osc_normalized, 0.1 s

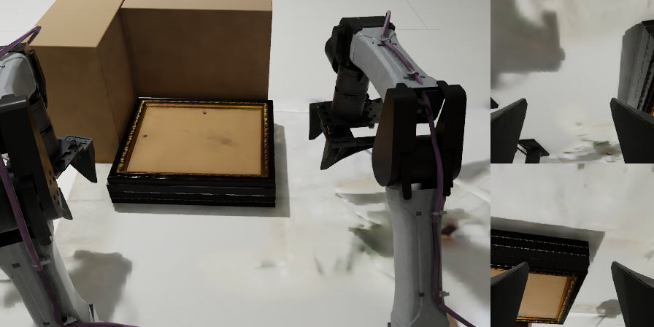R 424 -133 126, 1 0 -100, -98 -17 -1, 86. L 269 309 141, -1 0 -100, 98 -18 -1, 86. Camera -241 7 698, 73 1 -68, 3 -100 1

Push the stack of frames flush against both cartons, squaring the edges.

[0.000, -0.001, -0.002, 0.000, 0.000, 0.000, -1.00, 0.000, 0.000, 0.000, 0.000, 0.000, 0.000, -0.99]
